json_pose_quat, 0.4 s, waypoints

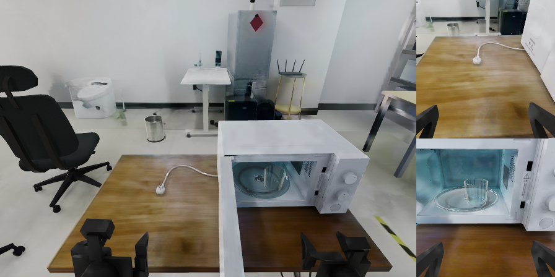R 482 -228 143, 100 0 -5, 0 -100 0, 89. L 438 240 210, 96 -5 -26, -5 -100 0, 89. Base. Camera 148 60 615, 88 -1 -48, -1 -100 0
{"right": {"position": [0.482, -0.228, 0.143], "rotation": [0.001, 0.725, 0.001, 0.689], "gripper": 0.089}, "left": {"position": [0.438, 0.240, 0.210], "rotation": [0.016, 0.794, -0.021, 0.608], "gripper": 0.089}, "base": [0.000, 0.000, 0.000]}

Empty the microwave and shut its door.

{"right": {"position": [0.528, -0.224, 0.132], "rotation": [0.005, 0.724, 0.001, 0.690]}, "left": {"rotation": [0.016, 0.794, -0.020, 0.608]}}
